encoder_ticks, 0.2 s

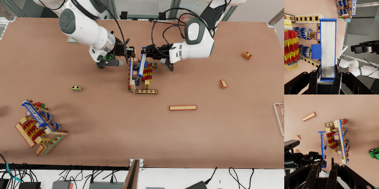R joints 18 11 22 -105 31 117 35, 419 -41 335, -26 46 -85, -23 -88 -41, 28. L joints -3 7 -33 -131 -82 125 27, 363 34 275, -22 -87 -45, 7 -47 88, 44. Camera 839 24 935, -32 0 -95, -1 100 0
2250,2169,2302,851,2396,3384,2444,28,2011,2127,1672,561,1116,3475,2360,44

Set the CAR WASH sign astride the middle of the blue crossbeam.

2250,2169,2302,851,2396,3384,2444,29,1994,2140,1658,570,1088,3500,2398,4
